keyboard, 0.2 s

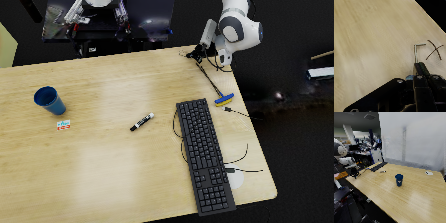R 110 805 715, -71 65 25, 34 0 94, 2. Camera 820, 0 89 45, 100 -1 0

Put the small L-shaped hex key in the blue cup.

> a1 r13 x2
